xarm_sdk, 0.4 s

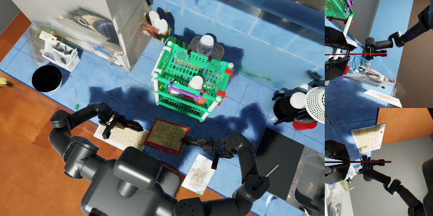R 312 -113 224, -27 95 -18, 23 25 94, 4. L 271 130 172, 14 -97 21, -21 -24 -95, 18. Camera 124 -81 1435, 24 12 -96, 46 -89 0
right.set_servo_cartesian([312.4, -113.5, 224.0, 101.0, -16.5, -167.5])
right.set_gripper_position(35)
left.set_servo_cartesian([270.6, 130.0, 172.3, -77.4, -14.0, -174.6])
left.set_gripper_position(159)

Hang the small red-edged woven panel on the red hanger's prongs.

right.set_servo_cartesian([311.7, -115.7, 218.5, 95.6, -20.4, -168.0])
right.set_gripper_position(0)
left.set_servo_cartesian([269.5, 128.7, 172.2, -77.3, -14.3, -174.6])
left.set_gripper_position(249)
